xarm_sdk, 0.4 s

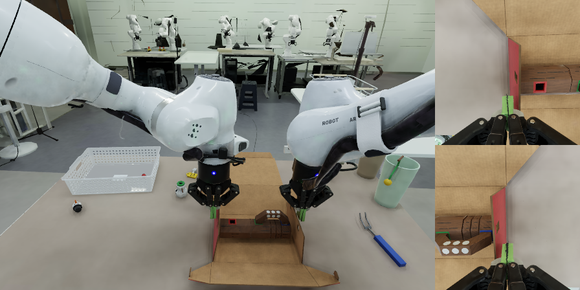R 381 -219 91, 0 0 -100, 3 -100 0, 0. L 374 8 91, -1 1 -100, 3 -100 -1, 0. Camera -99 -21 540, 88 4 -47, 5 -100 1
right.set_servo_cartesian([381.2, -219.0, 90.9, -180.0, 0.1, 1.5])
right.set_gripper_position(2)
left.set_servo_cartesian([373.5, 7.5, 91.4, -179.5, 0.5, 1.5])
left.set_gripper_position(2)

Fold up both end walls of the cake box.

right.set_servo_cartesian([382.3, -234.0, 114.2, -179.3, 0.1, 0.4])
right.set_gripper_position(0)
left.set_servo_cartesian([377.7, 25.0, 113.4, -179.9, 0.7, -0.2])
left.set_gripper_position(1)
